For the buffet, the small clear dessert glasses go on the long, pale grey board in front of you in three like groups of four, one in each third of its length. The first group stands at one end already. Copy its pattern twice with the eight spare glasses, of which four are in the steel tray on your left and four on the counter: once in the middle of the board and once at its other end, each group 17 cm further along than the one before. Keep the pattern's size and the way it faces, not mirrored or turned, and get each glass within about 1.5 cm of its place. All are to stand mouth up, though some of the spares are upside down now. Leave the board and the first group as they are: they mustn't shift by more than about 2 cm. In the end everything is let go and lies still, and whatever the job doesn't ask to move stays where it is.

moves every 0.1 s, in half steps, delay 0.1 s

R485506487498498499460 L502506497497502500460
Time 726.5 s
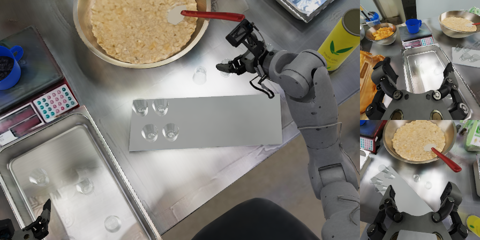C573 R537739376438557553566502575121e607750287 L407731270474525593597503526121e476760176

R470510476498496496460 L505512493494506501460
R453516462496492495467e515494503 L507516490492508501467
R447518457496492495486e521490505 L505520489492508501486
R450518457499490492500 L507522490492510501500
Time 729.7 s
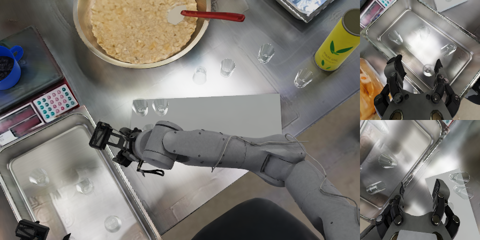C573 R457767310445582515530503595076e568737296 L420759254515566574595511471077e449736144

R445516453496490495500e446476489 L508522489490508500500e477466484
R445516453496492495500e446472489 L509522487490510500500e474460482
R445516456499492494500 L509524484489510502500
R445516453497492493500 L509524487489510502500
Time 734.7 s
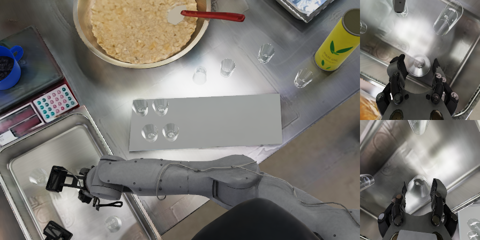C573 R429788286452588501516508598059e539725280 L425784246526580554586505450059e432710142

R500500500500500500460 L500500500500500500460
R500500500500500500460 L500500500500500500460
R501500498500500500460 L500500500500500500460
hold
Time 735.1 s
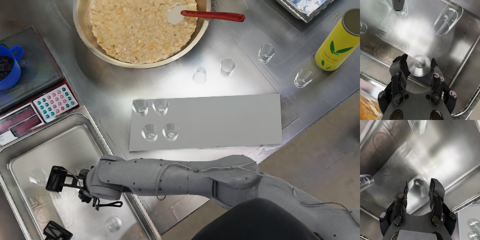C573 R429788286452588501516508598054e539725280 L425784246526580554586505450053e432710142

hold
R503474502 L502474501
R506446502 L503446502
R502416504 L505418506
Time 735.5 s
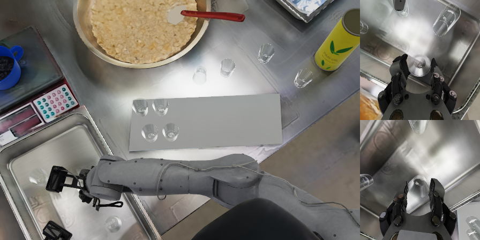C573 R430786286453588501516507598054e539724281 L425780246526580554586505450053e432708141

R503404507 L507410505
R500436507 L505442503
R499474504 L500482503
hold
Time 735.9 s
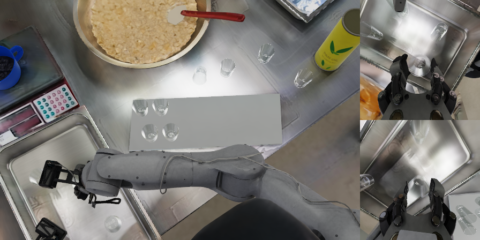C573 R430772286452588502516507598054e540720285 L426767247526580554586506450053e432704140

hold
hold
hold
R517490504
R532480510
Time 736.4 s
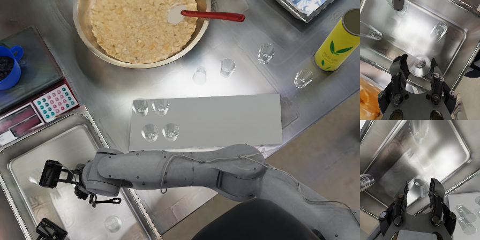C573 R431772286452588501516507598054e541721286 L426767247526580554586505450053e431704140

R551484521500504500490 L511488513
R564492528500506500490 L521478525
R571500531501506498490 L537480541502498501490
R571502531 L544490548500496500490
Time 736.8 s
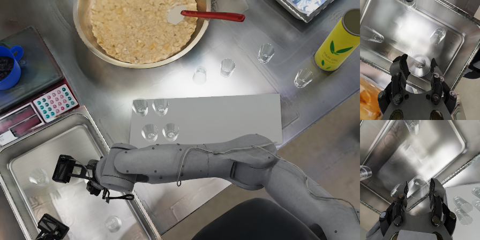C573 R442769290453588502519507598054e550723293 L428765251525580555587506451053e429700143

R571502528501504498490 L553494550500498497490
R571504528501506498490e566498542 L547498548500498500490
R570504530502506501490e567494540 L545504544
R572504534503506500490 L552510541494500501490
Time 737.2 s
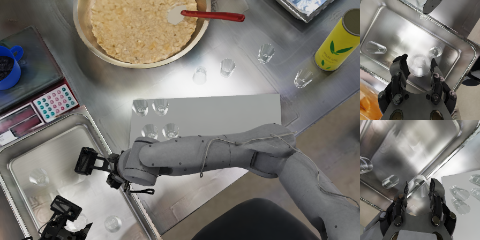C573 R455770294454588504522507597054e563725301 L437763262524578558589506455053e422680156

R573504532501506498490 L553508547496498499490
R572506526501506498490 L554506548498498499490e492474577
R571504528501506498490 L551504549501498498490e494484571
R571504528e570488523 L553504550
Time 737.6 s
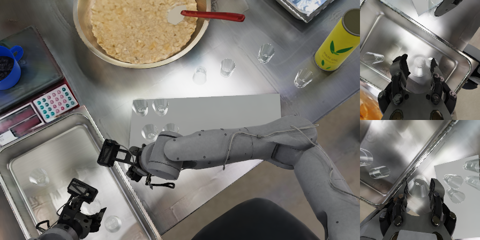C573 R469771300455589507526506596054e576726306 L446763273522579558591506458053e420669173

R571504528501506498490e571482521 L552504551500498497490
R573504532503508500490 L549502552498496499490
R572504529503506500490 L549502552498496499490
R572506529501506498490 L549502552501498498490
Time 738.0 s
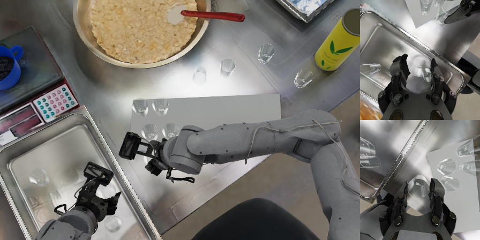C573 R483771304456589509529505595054e589724309 L455763283521579558592505461053e420666188

R571504528 L548504554501498498490
R571504528500506500490 L548504554501496498490
R571504528501508498490 L550502555501496498490
R571504528501506498490e569478495 L549502552501496498490
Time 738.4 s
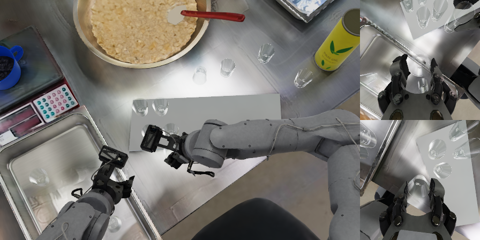C573 R497773309457590510533505594054e603723308 L464764294519578560593504464053e423666201

R571504528501506498490e572476492 L548502554
R574506530503506500490 L548502554500496497490
R574504528501506498490 L548502554e520522555
R574504528501506498490 L548502554500496500490e522524552
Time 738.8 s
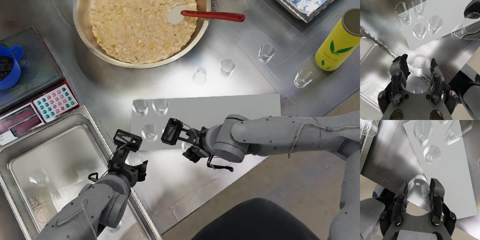C573 R511774314458590512536504593054e617719306 L473764305518577561594504467053e427668213

R570504530501506498490 L550502555501494498490
R572506529501506498490 L551502553
R572504529501506498490 L548502554501496498490
R574504528501508498490 L545502554501494498490
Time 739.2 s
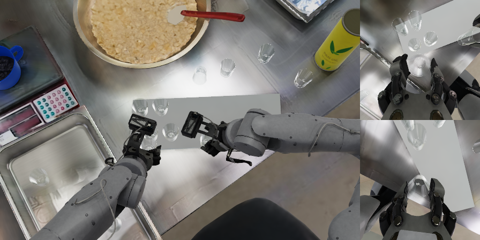C573 R525775319459590514539504592054e629715301 L482764316516577562595504470053e433672224

R574504528501508498490 L549502552
R574506528501506498490 L548502554500496497490
R561506524 L547502555501494498490
R548504519501506498490 L548502554
